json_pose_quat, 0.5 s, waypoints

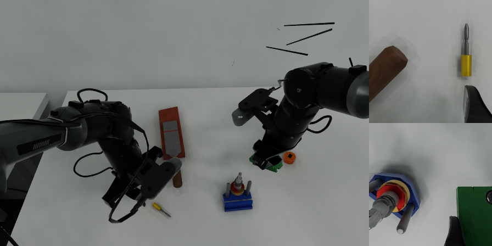R 364 -130 92, 10 13 -99, 68 -74 -2, 44. L 307 131 50, -11 -14 -99, -78 62 0, 22. Camera 25 29 580, 67 2 -74, -2 -100 -5
{"right": {"position": [0.364, -0.130, 0.092], "rotation": [0.040, -0.929, -0.361, -0.071], "gripper": 0.044}, "left": {"position": [0.307, 0.131, 0.050], "rotation": [0.078, 0.434, -0.897, 0.038], "gripper": 0.022}}

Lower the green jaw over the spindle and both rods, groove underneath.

{"right": {"position": [0.356, -0.114, 0.115], "rotation": [0.133, -0.830, -0.531, -0.104], "gripper": 0.000}, "left": {"gripper": 0.023}}
